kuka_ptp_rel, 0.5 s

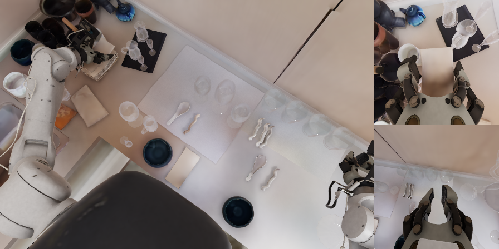R joints 40 -16 -38 -106 8 18 25, 561 -342 270, 81 16 -57, 19 -98 0, 19. L joints 85 -54 -121 -82 60 -34 -44, 447 603 96, 76 5 -64, -4 -99 -12, 82. Camera 202 -4 955, 21 15 -97, 59 -81 0

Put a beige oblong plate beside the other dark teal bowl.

R: GRIP(19.6)
L: PTP_REL {A1 0.52, A2 -0.17, A3 0.22, A4 -7.42, A5 -4.36, A6 0.50, A7 -6.56}
L: GRIP(59.6)
